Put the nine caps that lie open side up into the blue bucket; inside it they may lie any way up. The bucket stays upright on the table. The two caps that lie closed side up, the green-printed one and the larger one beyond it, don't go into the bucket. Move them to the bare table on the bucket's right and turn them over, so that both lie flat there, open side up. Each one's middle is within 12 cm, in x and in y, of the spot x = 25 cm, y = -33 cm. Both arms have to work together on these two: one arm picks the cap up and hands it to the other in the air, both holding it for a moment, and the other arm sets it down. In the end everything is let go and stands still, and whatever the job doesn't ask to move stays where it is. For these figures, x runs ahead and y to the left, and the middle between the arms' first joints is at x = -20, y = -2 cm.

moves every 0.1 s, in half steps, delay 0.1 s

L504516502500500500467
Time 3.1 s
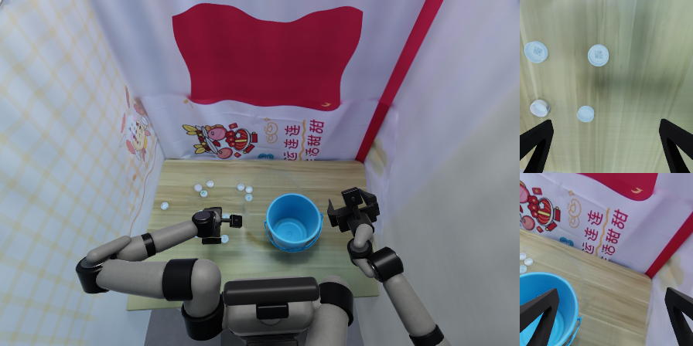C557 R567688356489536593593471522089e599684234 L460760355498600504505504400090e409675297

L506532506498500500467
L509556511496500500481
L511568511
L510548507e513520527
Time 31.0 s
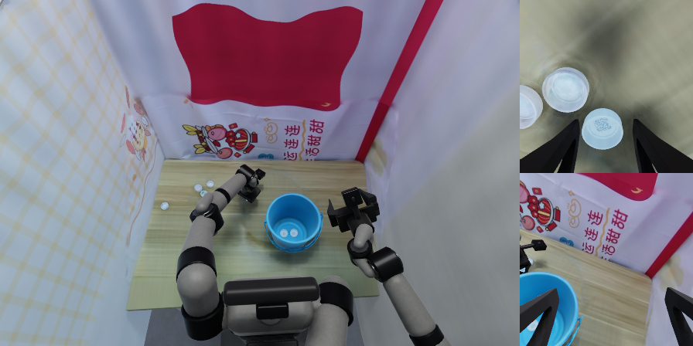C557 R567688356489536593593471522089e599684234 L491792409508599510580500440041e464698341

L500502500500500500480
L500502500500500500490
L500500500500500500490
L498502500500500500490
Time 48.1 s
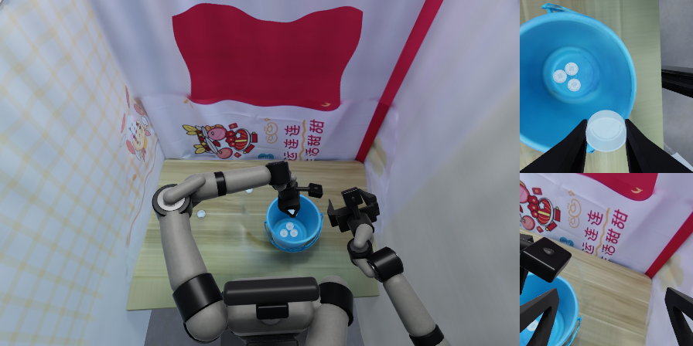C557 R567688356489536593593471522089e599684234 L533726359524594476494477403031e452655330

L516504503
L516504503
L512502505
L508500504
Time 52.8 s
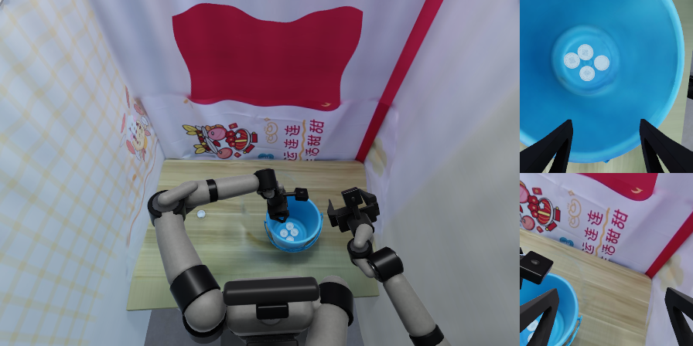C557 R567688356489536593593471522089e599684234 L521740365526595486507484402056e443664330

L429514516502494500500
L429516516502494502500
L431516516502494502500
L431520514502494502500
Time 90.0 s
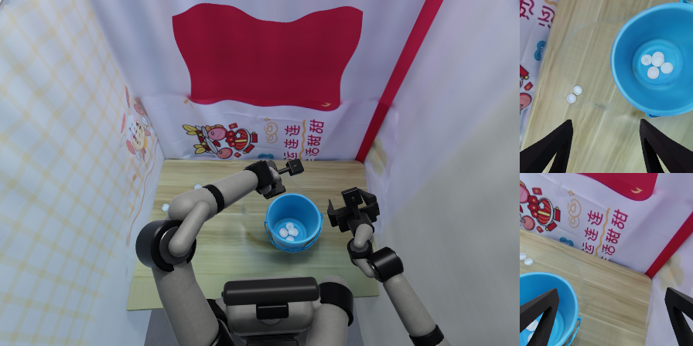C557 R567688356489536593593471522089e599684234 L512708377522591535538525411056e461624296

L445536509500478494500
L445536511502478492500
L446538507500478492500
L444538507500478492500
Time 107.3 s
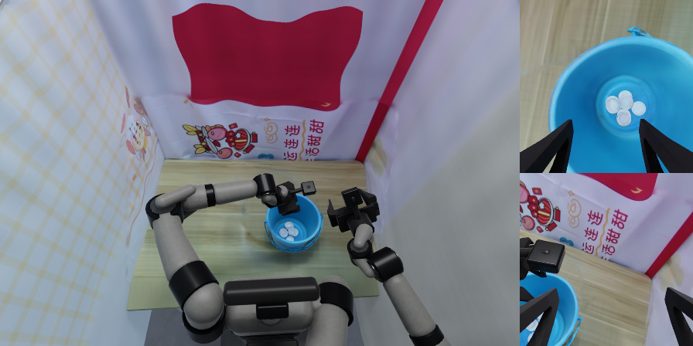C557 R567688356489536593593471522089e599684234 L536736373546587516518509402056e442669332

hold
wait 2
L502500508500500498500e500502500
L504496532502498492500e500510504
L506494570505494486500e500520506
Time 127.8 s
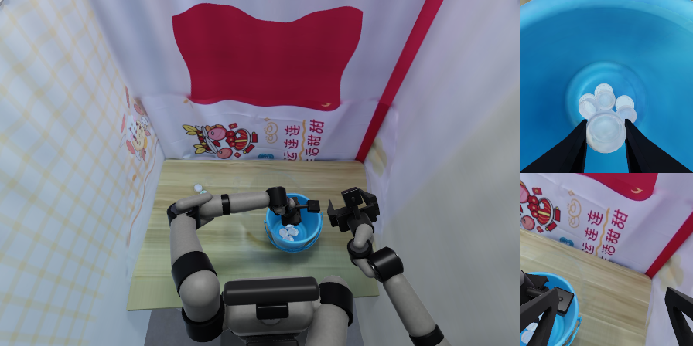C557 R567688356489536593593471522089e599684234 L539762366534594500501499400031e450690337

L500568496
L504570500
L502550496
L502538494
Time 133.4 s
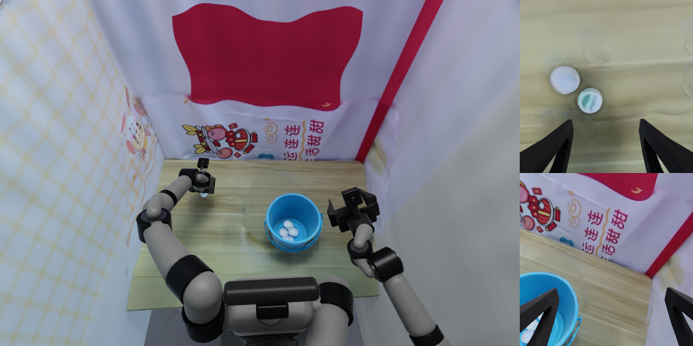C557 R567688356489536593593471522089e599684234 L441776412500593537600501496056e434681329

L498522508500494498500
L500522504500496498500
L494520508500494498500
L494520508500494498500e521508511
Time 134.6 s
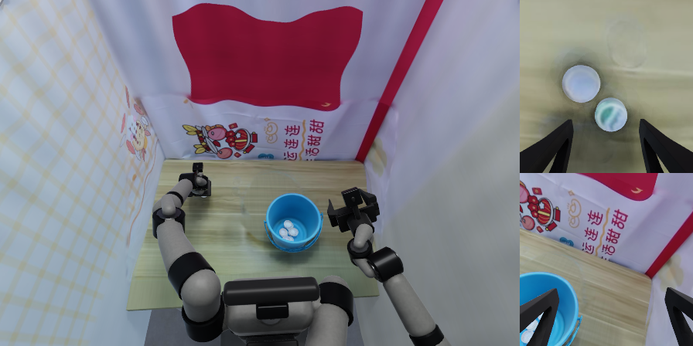C557 R567688356489536593593471522089e599684234 L436785414497593536600501506056e440687333

L508498504
L506496506
L504498504
L504498504
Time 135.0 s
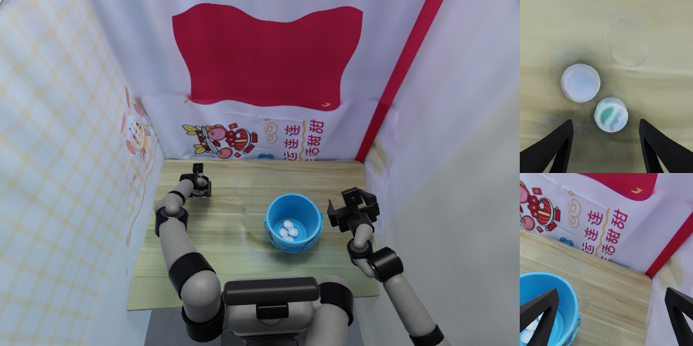C557 R567688356489536593593471522089e599684234 L437786414497593536600501505056e442687333

L502498504
hold
hold
hold
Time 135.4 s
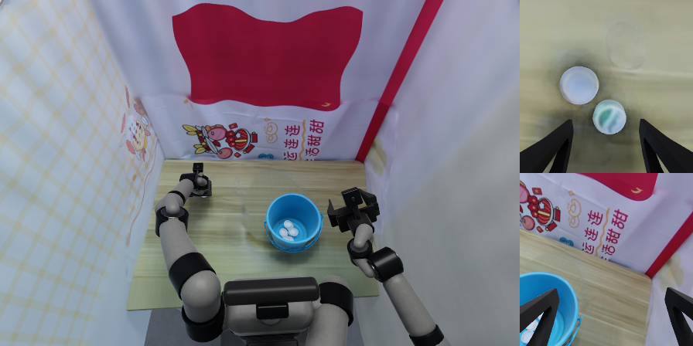C557 R567688356489536593593471522089e599684234 L437785414498593537600500505056e443688334

L506514500
L510530501
L508536498
Re492482492 L506534496
Re492480492 L502520502500502500493
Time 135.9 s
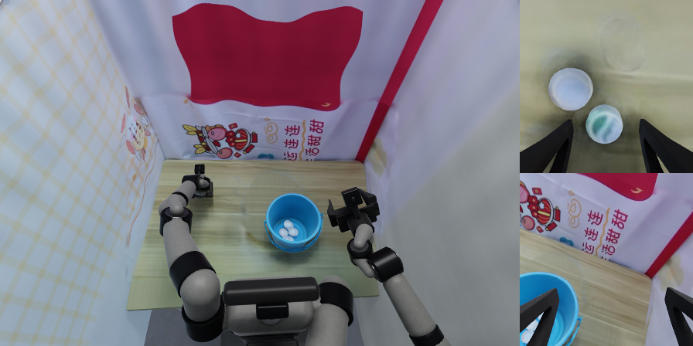C557 R567687356490535593593471521089e599683233 L438791415498593536600500506056e445690334

R496506500 L500512502500502500493
R496504500 L500508502500500500488
R500494500 L500508498500500502492
R500494500 L500506498500500502476
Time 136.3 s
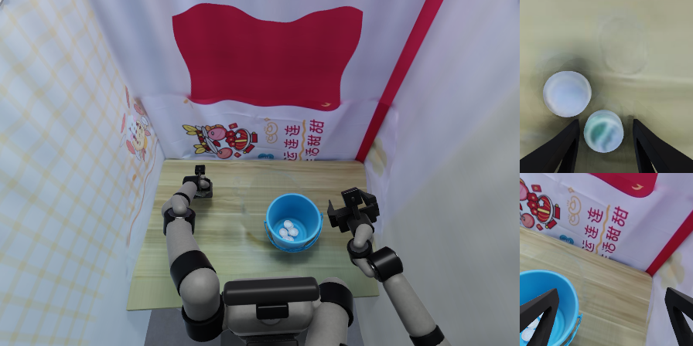C557 R567689356489537592593472522089e598681233 L438792415498593537600500506040e446692335

L498504498500500502480e510500503
L500504496500500500490e510498503
L500504496498502500490
L500504498498502500490
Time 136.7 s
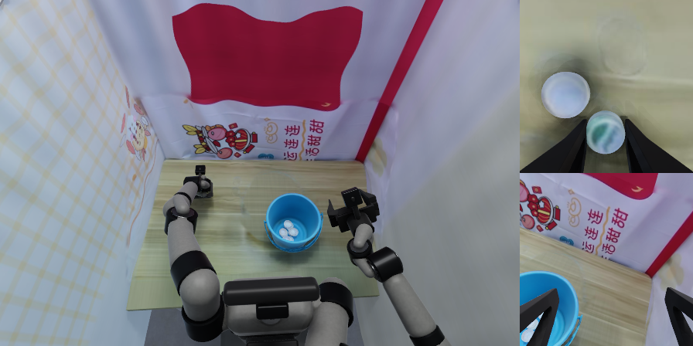C557 R567688356489536593593471522089e598681233 L438792416498593538600500505031e447691335

R490508507500496500467 L502484496
R477516513500494502467 L506462494498500498490
R465528522496486502481 L512444495499500482490
R456534528494480504500e510434533 L500436496500500470490
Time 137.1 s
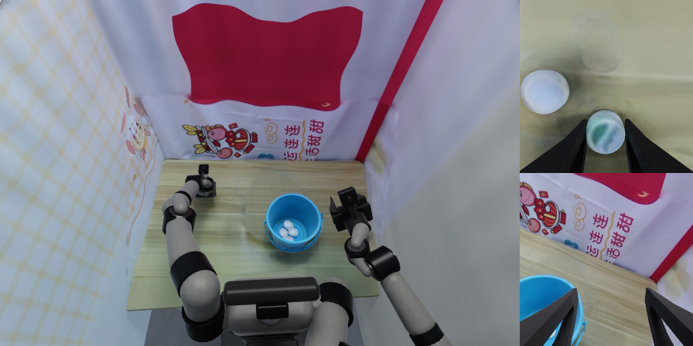C557 R561690359481535592592473529055e599675237 L444785415508593537599490502031e444687334

R456538534494478504500 L496442492498500466490
R450546533492476504500 L507448490498500464490
R471534522494486502500 L512466497499500476490
R469534522494484502500 L512466495499500476490
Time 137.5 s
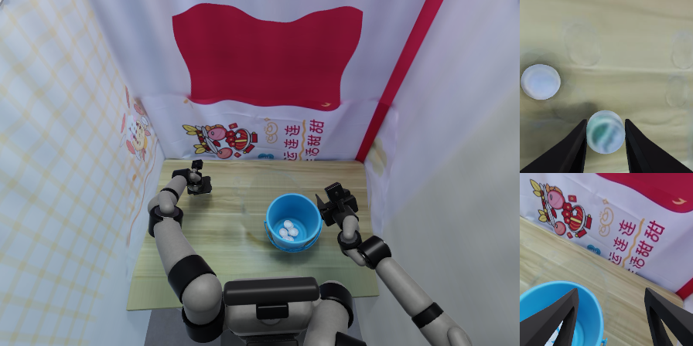C557 R552695364469536588588476542055e601664245 L445777414525590536596472502031e439681331

R458534532496480506500 L519460491498500466490
R469534522494486502500 L508468492497500476490
R465536520492484502500 L506464496499500476490
R458536530494480504500 L520458493498500466490
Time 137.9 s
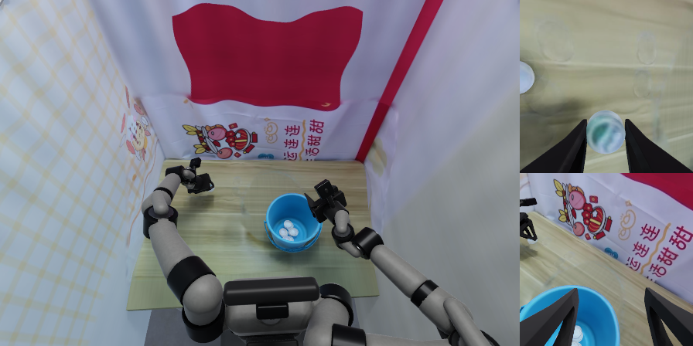C557 R544700368457536583583479552055e602654257 L450771412543584533589454501031e436679330

R469532522494486502500 L508470494499498476490
R465532522494484502500e510488571 L506468496499498478490
R456532532496480506500e511492587 L520460493498502468490
R469540518492486506500 L514468497499500476490
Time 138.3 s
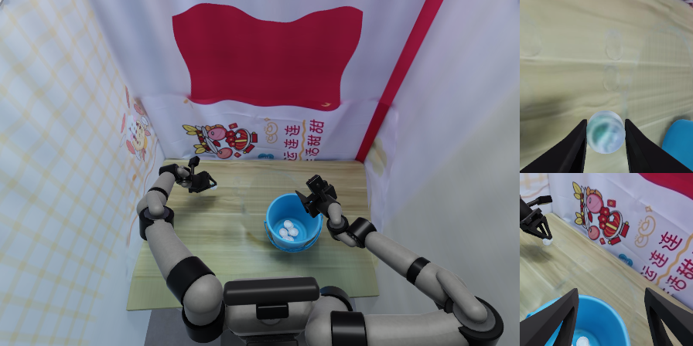C557 R535702374445534576575481563055e602649270 L455764411561573532577436500031e434678329

R469550516490484501500 L506472494499500478490e486504493
R456532532498480504500 L517464489498500468490e484506493
R462524526498484502500 L511476489497500476490
R459534520494482502500 L513480489495500476490
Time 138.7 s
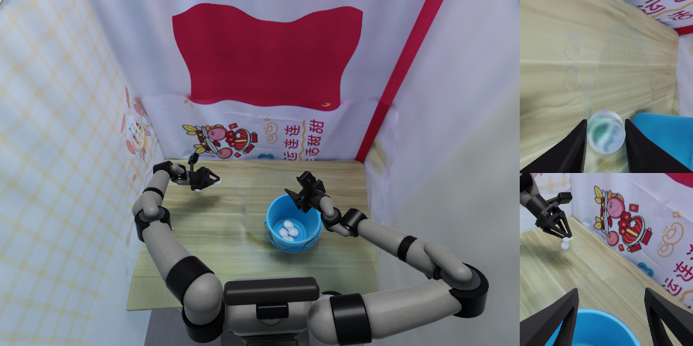C557 R527710378435536567568487572055e602649285 L458758410572562531565424500031e433678328

R456532532496480504500 L523466489496502466490
R465528524496484502500 L514474493497502476490
R459530520494484502500 L514476493497502478490
R454528531496480504500 L523466491498502468490
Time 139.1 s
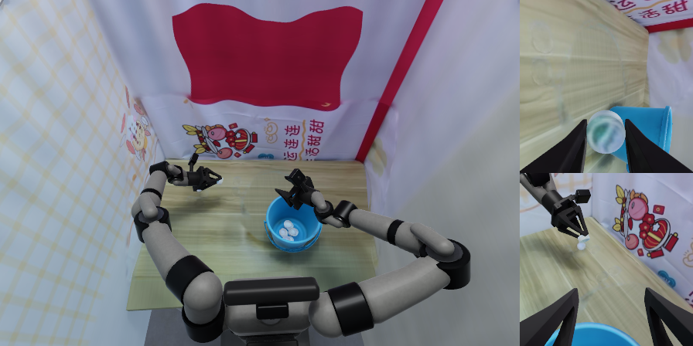C557 R520714382427536558558489580055e600651297 L462751409583547529549413500031e432680328

R462524526498484504500 L516476493497500476490
R461528520496484504500 L517480491497500476490
R452528531496480506500 L523466489498502468490
R462522528498486504500 L517474491497502476490
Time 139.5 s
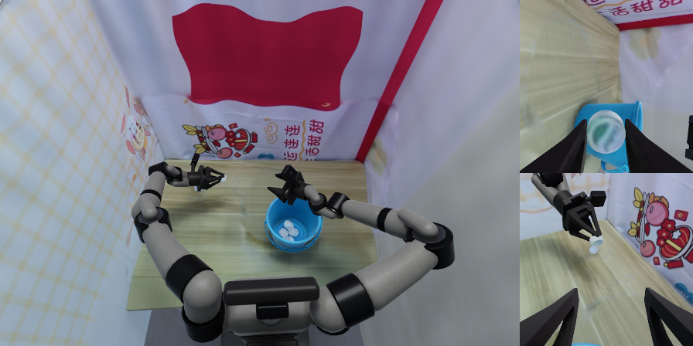C557 R512718388418534547547492588055e597654308 L468744408592529527530405500031e432681328

R457524522496484504500 L517478491497500476490
R450526529496480504500 L525466491496502468490
R460520526496486504500 L519474491497502474490
R455520520496484506500 L516476493497500476490e494514498
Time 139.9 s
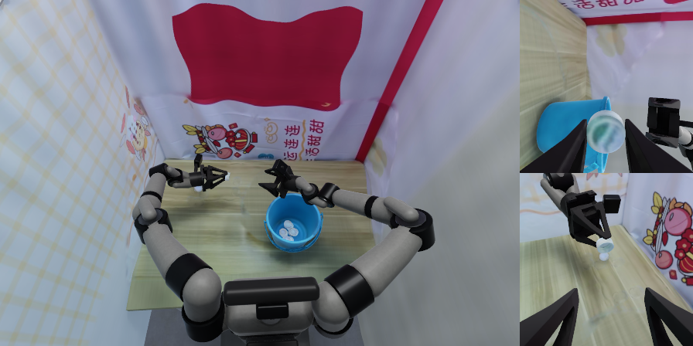C557 R503722393413532536537494593055e593660319 L471739406596513526513401501031e431683328

R450520531496480506500 L527468491498502468490
R460518528496486504500 L519476491497502474490
R459510518496486504500 L512482493497500478490
R463508522498486504500 L518478493497500476490
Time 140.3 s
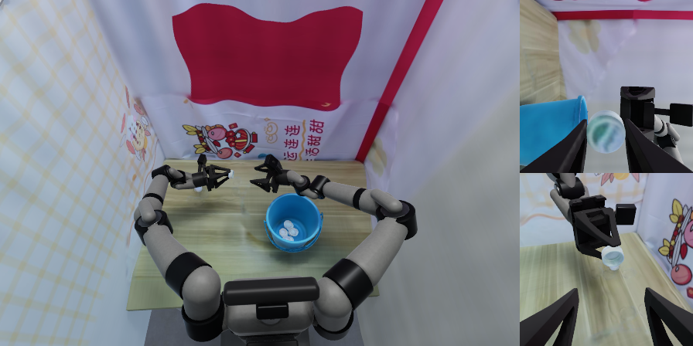C557 R495724396408530524525497597055e588665326 L476734405597497524496400502031e431686328

R466506526498488504500 L518476493497502476490
R473506515496490502500 L508482496497500482490
R477494515496492500500 L518472493497500480490
R477480517498492502500 L529460490496502472490
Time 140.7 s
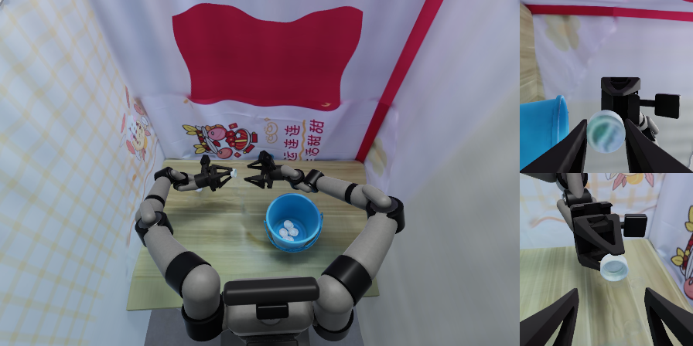C557 R490724400406529516517499599055e584668331 L479728404595482524481402502031e431688328

R483482513 L521476491497502480490
R492496508 L504496496498500494490
R500504504
R502506504
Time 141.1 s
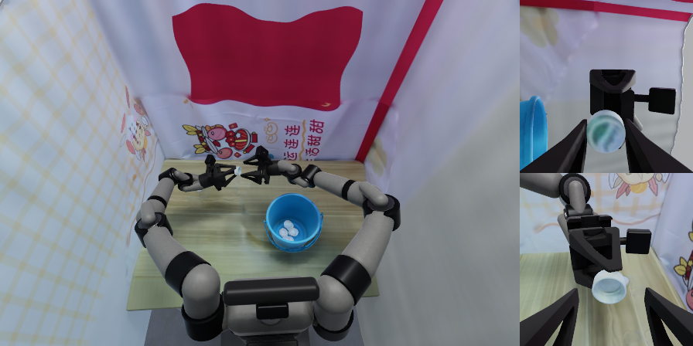C557 R487721401405527514514498599055e583669332 L482725403594475522473404503031e430688328

R502504504
R502504504
R500504502
hold
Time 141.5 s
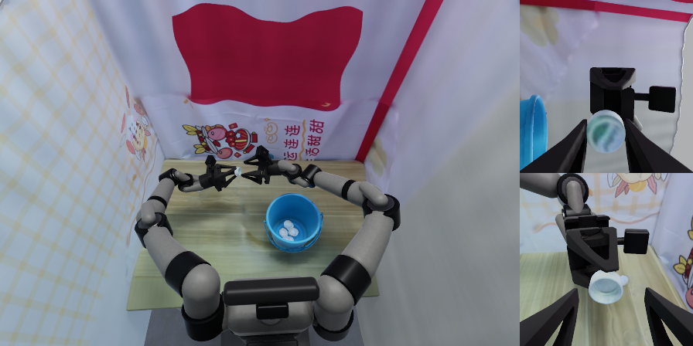C557 R487721401405527514515499599055e583669332 L483725402594474522473404504031e430688328

hold
hold
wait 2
R494508496
R488514491
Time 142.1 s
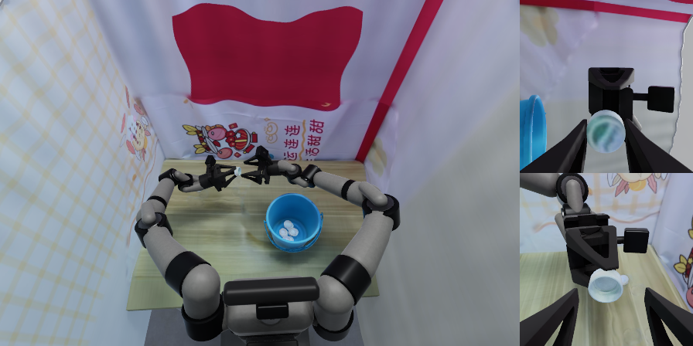C557 R487722401405528514514499599055e582669332 L482725402594474522473404504031e430688328

R490510491
R488506495500500500495
R486504499500500500495
R480502499
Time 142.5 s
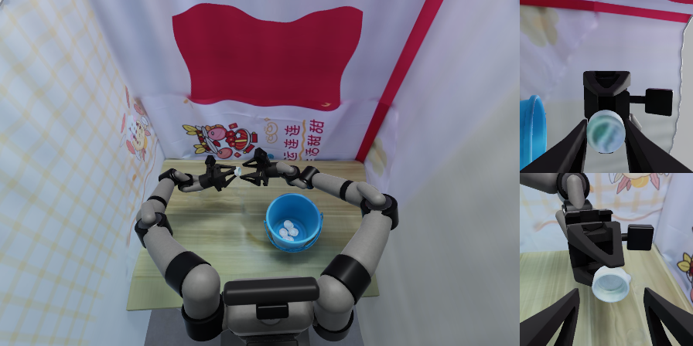C557 R485724400405528514514500599051e582670333 L482725402594474522473404504031e430688328

R484504503
R486506505
R486504505
R490502501
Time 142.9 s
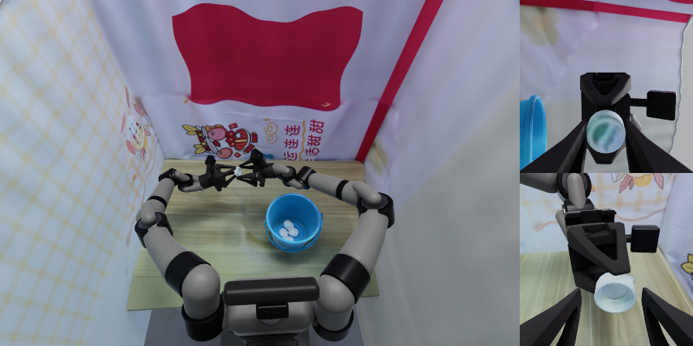C557 R482725400405528513514501599050e580670334 L482725402594474522473404504031e430688328

R496500502502502500470
R500500502502502500470
R500500500502500500483
R498498500502500500490
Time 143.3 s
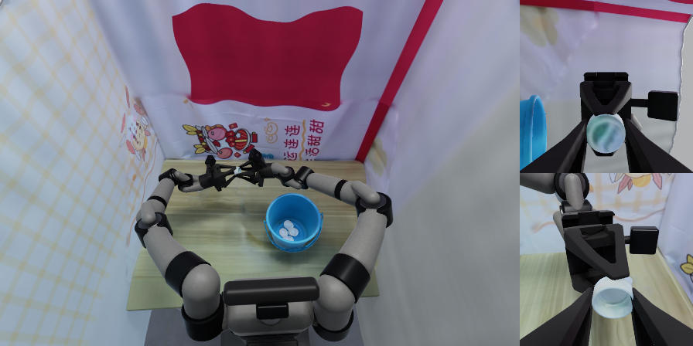C557 R482725401405528514515501599031e579671334 L482725402594474522473404504031e430688328

R498500498502500500490
R500500498502500500490
hold
hold
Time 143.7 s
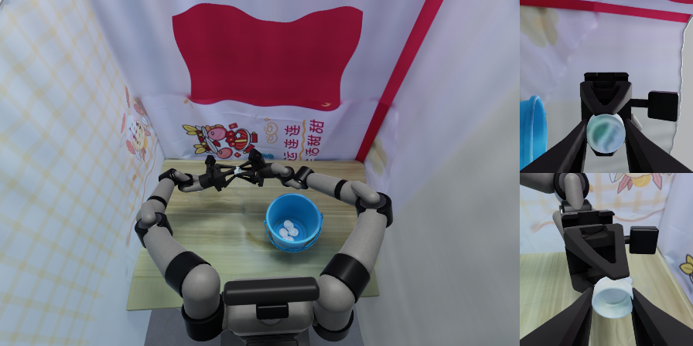C557 R482725401405528514515500599031e579671334 L482725403594474522473404504031e430688328

hold
hold
L498500502500500500522
L498500502498500500522
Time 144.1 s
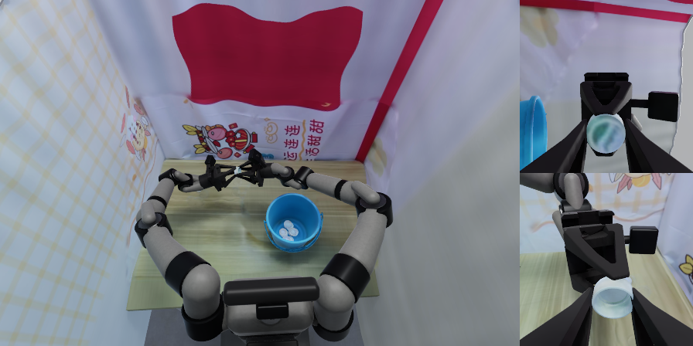C557 R482725401405528515515499599031e580671334 L482725403594474523473404504037e430688328

R516494497 L484508503498500500524
R532488496 L470514504500502500511
R550488507498502496490 L463532510505500510505
R557492517496502492490 L476552507509504523500
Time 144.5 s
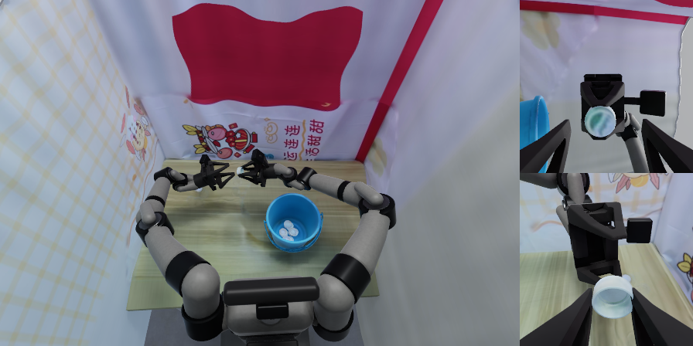C557 R487725401405529515516500599031e582670333 L475728404595478523477403502060e431689329

R561500527493504486490 L484548507513506525500
R566516534491508479490 L487536509513504523500e498516502
R566518536493510480490 L492528508511504521500e490516497
R563520528491508479490 L490538503509504525500
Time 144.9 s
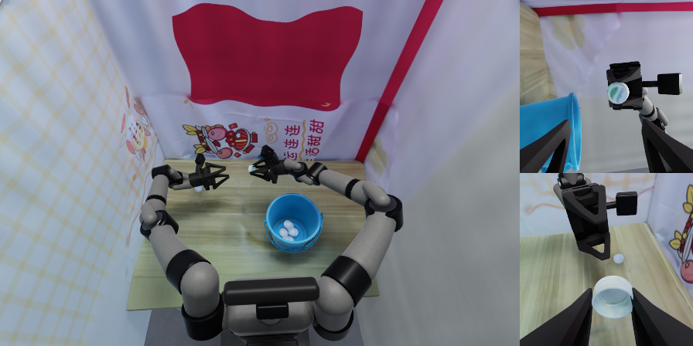C557 R498728406410540517520502598031e584667330 L473734406598491518492401494060e432691331

R567528522489508479490 L482544505511502527500
R565526520491508479490 L483534509511502525500
R565528516493508480490 L483530509511502525500
R565530512493508478490 L483532511513504525500e496506500
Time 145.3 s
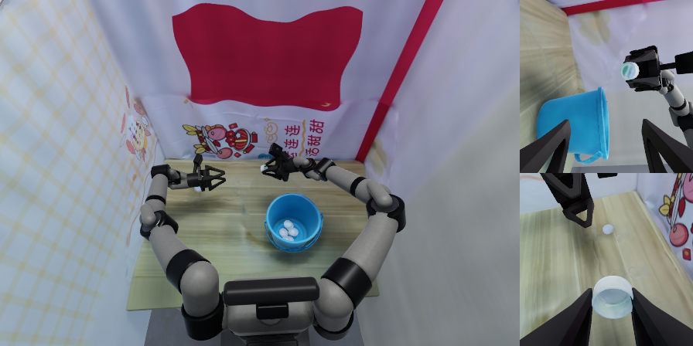C557 R509734409418554518525506597031e584664329 L468743406598507517509401488060e432692331

R566530510491508479490 L485528509513504523500e494508498
R568530508491508479490 L485532509511502523500
R568530508491508477490 L484540505511504527500
R564530506491508479490 L484538507511504527500
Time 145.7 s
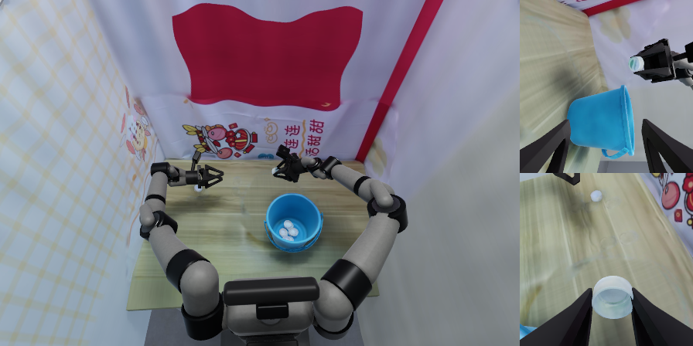C557 R522742410428567518531508595031e584663329 L465747409597521515524405478060e432692331

R562530505493506480490 L482536505511504525500
R562534501491506477490 L480536507511504527500
R562532501491508479490 L482532507511502527500
R554530499491506481490 L479532509513502527500
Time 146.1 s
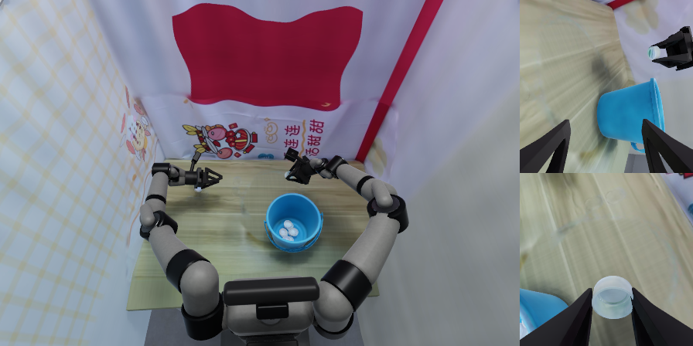C557 R536751410441579518538508592031e584663328 L461755410591538515541414470060e431692330

R556534497491506479490 L477530511513504525500
R556534497491506479490 L478532507511504525500
R554534497491506479490 L478534507511502525500
R556536495491508477490 L477534509511502527500
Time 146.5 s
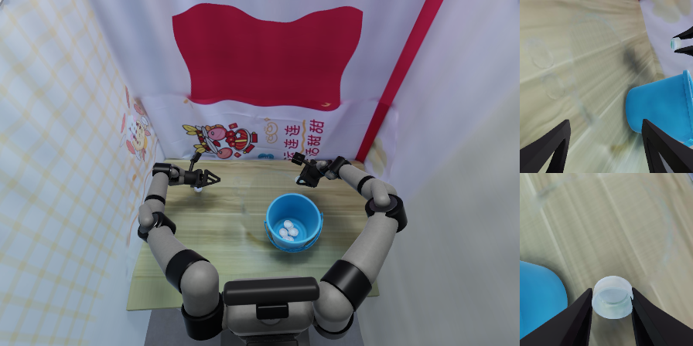C557 R546757410452586516543507590031e583663329 L458760412586549517551423462060e430692329

R552536493491508479490 L475532509511502525500
R552536493491506479490 L478532507511504525500
R556540493491508479490 L475532509513504527500
R553542489491508479490 L474534507511502527500
